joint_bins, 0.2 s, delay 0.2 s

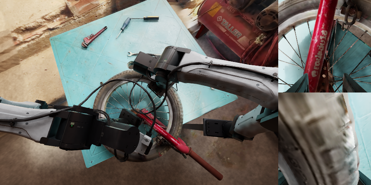R joints 67 110 90 -71 7 17, 158 -111 92, 11 -7 -99, 76 -64 13, 60. L joints -96 104 87 -42 -9 21, -18 -29 154, 12 -52 -85, -89 32 -32, 41. Camera -11 -49 625, 24 7 -97, 9 -99 -5

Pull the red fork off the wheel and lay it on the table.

128 128 128 128 128 128 119 121 142 143 128 121 135 107
